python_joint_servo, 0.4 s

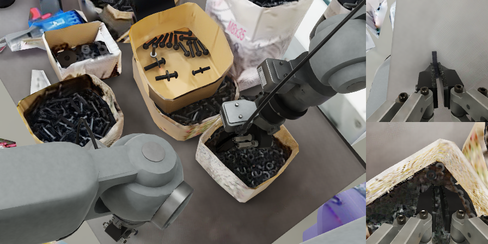R joints -131 -49 57 120 74 -14 -4, 320 -78 34, 7 41 -91, 99 -16 1, 10. L joints 163 48 -94 -128 -160 -30 -67, 247 112 11, 1 0 -100, 48 -88 0, 5. Camera 68 187 860, 35 -24 -90, -38 -92 10
right.servo_j([-2.278, -0.861, 0.990, 2.094, 1.287, -0.244, -0.062])
right.gripper.move(0.010)
left.servo_j([2.838, 0.839, -1.632, -2.231, -2.789, -0.524, -1.167])
left.gripper.move(0.005)

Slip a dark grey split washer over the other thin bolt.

right.servo_j([-2.240, -0.850, 0.988, 2.115, 1.299, -0.267, -0.078])
right.gripper.move(0.000)
left.servo_j([2.817, 0.830, -1.645, -2.252, -2.810, -0.524, -1.190])
left.gripper.move(0.000)
